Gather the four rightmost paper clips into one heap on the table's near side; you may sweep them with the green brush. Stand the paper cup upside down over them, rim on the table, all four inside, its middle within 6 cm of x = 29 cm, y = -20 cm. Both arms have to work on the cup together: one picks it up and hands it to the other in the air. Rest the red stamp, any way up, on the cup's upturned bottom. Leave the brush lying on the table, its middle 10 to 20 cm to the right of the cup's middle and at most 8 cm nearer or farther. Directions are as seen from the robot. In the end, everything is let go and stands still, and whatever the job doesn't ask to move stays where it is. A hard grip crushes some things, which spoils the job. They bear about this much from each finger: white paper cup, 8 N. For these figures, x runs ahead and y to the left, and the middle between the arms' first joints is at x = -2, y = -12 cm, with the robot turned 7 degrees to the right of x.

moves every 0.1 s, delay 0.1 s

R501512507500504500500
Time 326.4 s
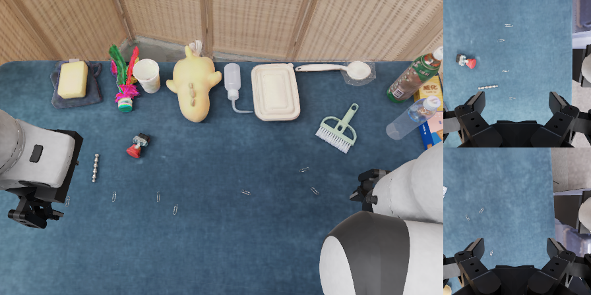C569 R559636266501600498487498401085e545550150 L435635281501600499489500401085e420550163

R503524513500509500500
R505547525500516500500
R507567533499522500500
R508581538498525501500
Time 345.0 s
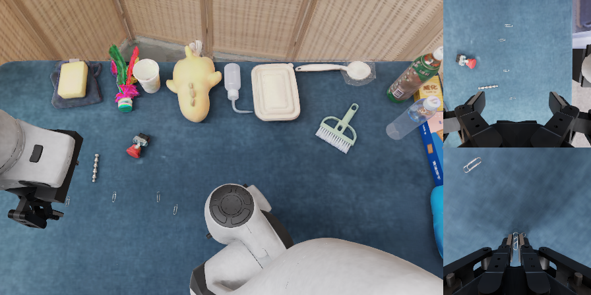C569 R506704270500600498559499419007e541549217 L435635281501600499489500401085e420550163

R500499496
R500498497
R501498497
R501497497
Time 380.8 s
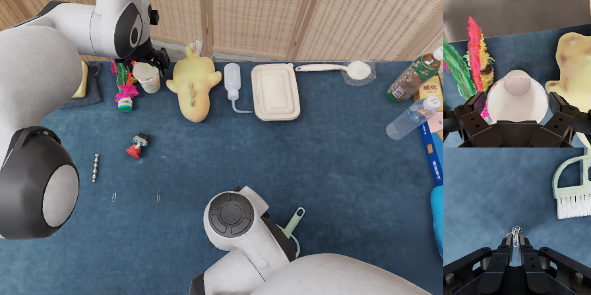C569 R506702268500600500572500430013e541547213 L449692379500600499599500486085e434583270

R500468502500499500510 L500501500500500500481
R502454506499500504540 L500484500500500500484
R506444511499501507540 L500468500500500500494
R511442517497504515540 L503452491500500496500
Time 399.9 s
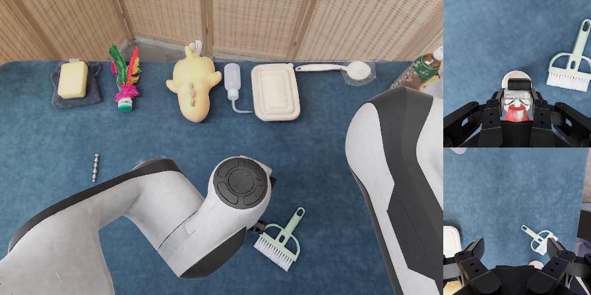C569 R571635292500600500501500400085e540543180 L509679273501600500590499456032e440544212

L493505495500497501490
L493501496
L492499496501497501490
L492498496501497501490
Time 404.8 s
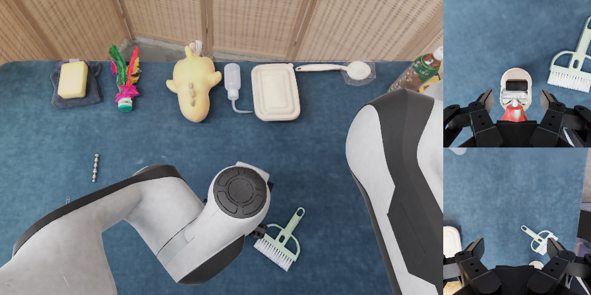C569 R571635291500600500501500400085e540543179 L508680272500600501591500460068e439544210

L496441497499501500512
L496440496
L495442495
L495453493
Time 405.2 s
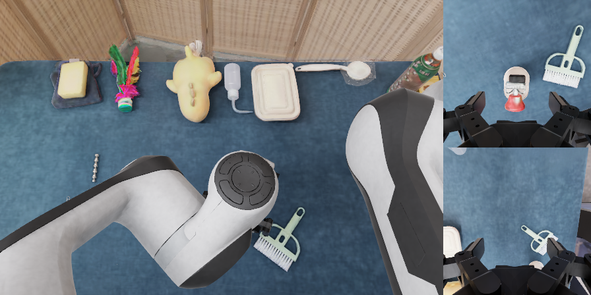C569 R571635291500600500501500400085e540543179 L509666273500600502592501461085e436543202

L495463492498502500500
L496476492497502500500
L497486492496502500500
L497492493496502500500
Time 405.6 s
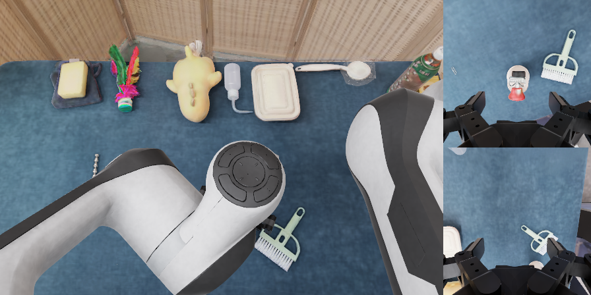C569 R571635291500600500501500400085e540543179 L508657273499600503592502461085e432542195

L497494493496502500500
L498494493496502500500
L498494493496503500500
L499494495497502499500
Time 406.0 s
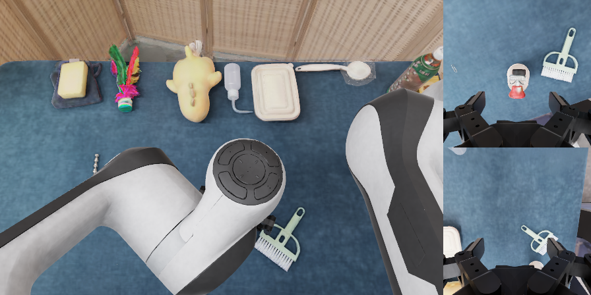C569 R571635291500600500501500400085e540543179 L508656272499600501592501460085e432542194

L499495497
L499497498
L499499499
hold
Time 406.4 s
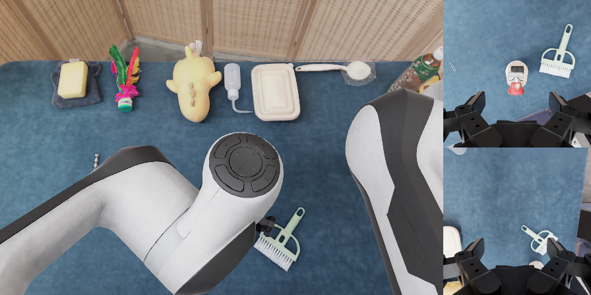C569 R571635291500600500501500400085e540543179 L508655271500600499591500459085e432542194

hold
hold
hold
hold
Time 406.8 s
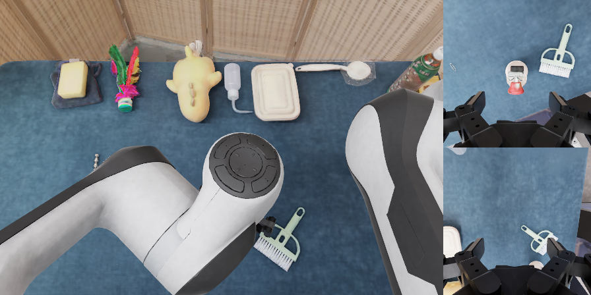C569 R571635291500600500501500400085e540543179 L508655271500600499591500459085e432542193

hold
hold
hold
hold
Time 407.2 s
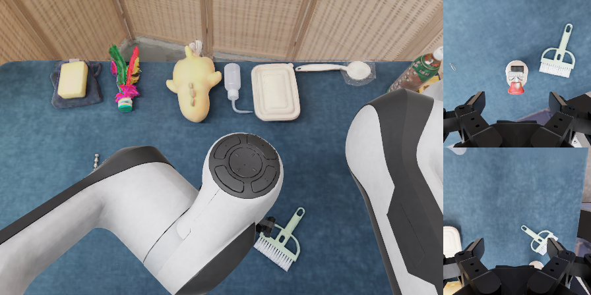C569 R571635291500600500501500400085e540543179 L508655271500600499591500459085e432542193

hold
hold
hold
hold
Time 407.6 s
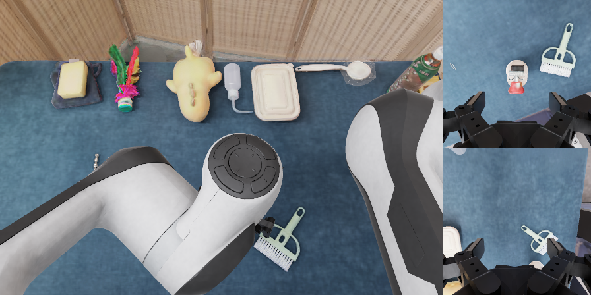C569 R571635291500600500501500400085e540543179 L507655271500600499591500459085e432542193

done
